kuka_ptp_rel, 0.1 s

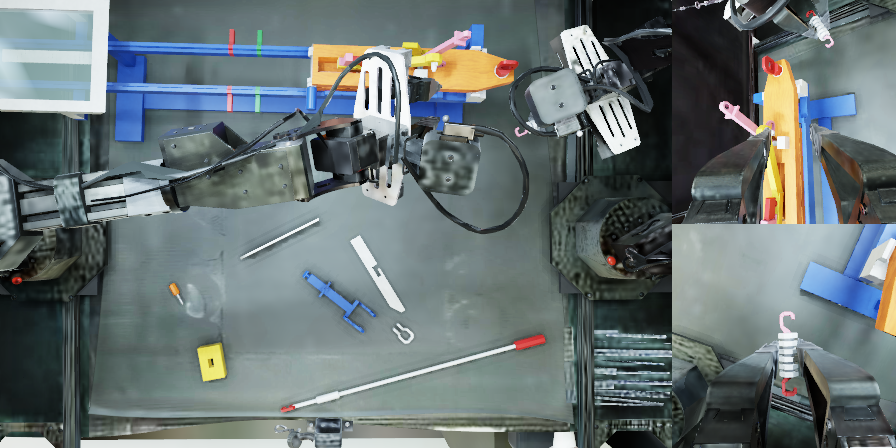R joints -59 -24 34 23 79 -83, 154 -283 189, -18 33 -93, 93 36 -5, 12. L joints 8 19 -25 23 48 12, 152 -121 293, 39 -68 -63, -85 0 -52, 30. Camera 10 -13 839, 2 0 -100, 0 -100 0

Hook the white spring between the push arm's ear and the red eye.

R: PTP_REL {A1 0.98, A2 0.12, A3 -0.85, A4 -0.13, A5 -0.01, A6 1.51}
R: GRIP(0.0)
L: PTP_REL {A1 -0.33, A2 -0.03, A3 0.06, A4 0.57, A5 0.09, A6 0.52}
